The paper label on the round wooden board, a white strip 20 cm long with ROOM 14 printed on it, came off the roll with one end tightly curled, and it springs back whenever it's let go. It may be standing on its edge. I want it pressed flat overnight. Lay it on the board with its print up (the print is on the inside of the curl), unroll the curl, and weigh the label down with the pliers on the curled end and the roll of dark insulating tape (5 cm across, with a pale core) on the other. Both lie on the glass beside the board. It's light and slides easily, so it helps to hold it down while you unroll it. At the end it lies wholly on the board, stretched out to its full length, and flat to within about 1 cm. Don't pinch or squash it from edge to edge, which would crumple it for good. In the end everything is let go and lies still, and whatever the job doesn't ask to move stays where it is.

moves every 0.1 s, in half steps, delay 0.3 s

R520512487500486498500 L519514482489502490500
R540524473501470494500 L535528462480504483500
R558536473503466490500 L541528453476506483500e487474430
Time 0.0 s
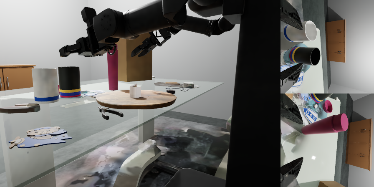C510 R488501557428560535543499590095e611455500 L425500464429528565568499574095e538456371

R558536473503466492500 L543530453476506481500e475474428
R560540472501466490494 L544528455474508482500
R562542474503466490494 L546530458476508481500
R560538476503466492493 L542528455476506481494
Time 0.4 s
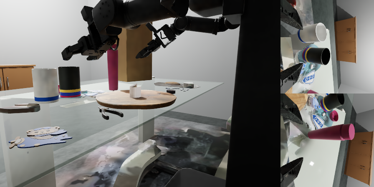C510 R495505550423561518521497598095e620449506 L432506456437548561570501572095e537453363

R562542472501466490495 L541528453476506481494
R560540472503466490500 L540526455476506481494
R559538469503466490500 L538528455476506483500
R559540469501466490500 L538526459476506483500
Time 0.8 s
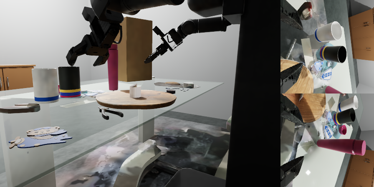C510 R506511544424565499495496600088e630441514 L442514447448567553573503568092e534450356

R558538471501464490500 L538528457476506481500
R558538471501466490495 L536524458478506481500
R556536471501466492495 L538526459478506481500
R556536471501466492494 L538528461476506483495
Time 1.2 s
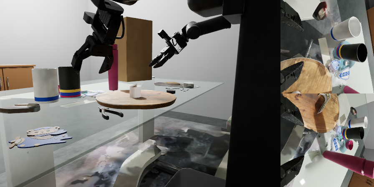C510 R516518537430569481469495595087e633435520 L452521436462583541576504564088e530449354

R556536473503466492500 L540528461476506481495
R552534475503466492500 L540528461476506481494e459502505
R552534473501466492500 L538530459476506481500e459502507
R547530478501468494500 L532528460478506483500
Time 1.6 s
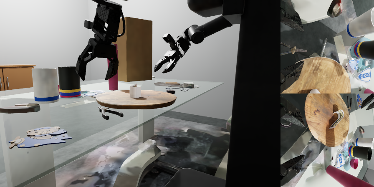C510 R528525531440572465446496584082e634431526 L461527427476593527579503561085e523450355

R539524483503474494500 L527522467482506485500
R530520486503480496500 L513520461483504490500
R515510492500488498500 L501512476491502495500
R515510494500490498494 L510510487493502495500
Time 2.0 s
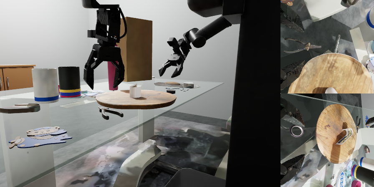C510 R538531525453575454429498570081e632430529 L470533420490599513582500557082e515449355

R515508494500488498494 L512510485491502495500
R517512492501490496495 L510510483493502495500
R513508496502492498500 L506508487495502495500
R511506493500492500500 L508508489495502495500e476490499
